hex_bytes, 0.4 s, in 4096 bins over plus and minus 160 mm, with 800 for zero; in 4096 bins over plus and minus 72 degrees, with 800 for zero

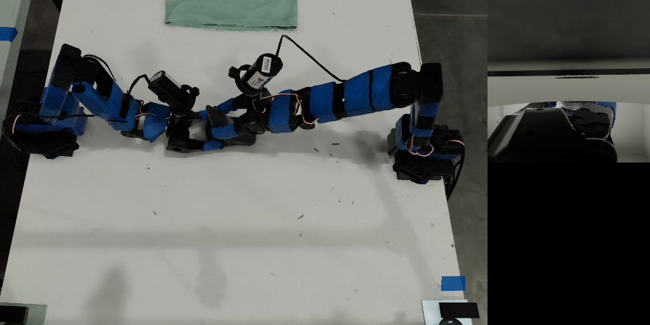R -26 584 288, -90 43 10, 13 3 99, 35. L -32 638 282, 94 32 -8, 9 -2 100, 49. Camera 657, 2 94 34, 100 -3 0

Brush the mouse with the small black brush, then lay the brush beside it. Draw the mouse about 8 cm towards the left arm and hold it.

72F8356938038477FFD4A800800800800800800B3B
